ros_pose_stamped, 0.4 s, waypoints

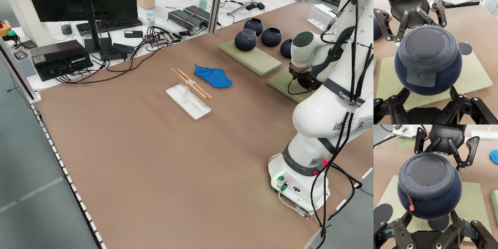R 245 -31 91, -10 58 -81, 98 18 0, 88. L 244 77 90, -10 -57 -81, -99 17 0, 88. Camera -35 1135 764, 46 -46 -76, -63 -77 9
right_pose: {position: {x: 0.2446, y: -0.0305, z: 0.0905}, orientation: {x: -0.609, y: -0.731, z: -0.198, w: 0.235}}
right_gripper: {position: 0.0884}
left_pose: {position: {x: 0.2438, y: 0.0767, z: 0.0904}, orientation: {x: 0.613, y: -0.729, z: 0.198, w: 0.232}}
left_gripper: {position: 0.0884}

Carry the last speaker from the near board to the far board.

right_pose: {position: {x: 0.3290, y: -0.0326, z: 0.0933}, orientation: {x: -0.607, y: -0.732, z: -0.199, w: 0.237}}
right_gripper: {position: 0.0881}
left_pose: {position: {x: 0.3279, y: 0.0650, z: 0.0931}, orientation: {x: 0.612, y: -0.728, z: 0.197, w: 0.236}}
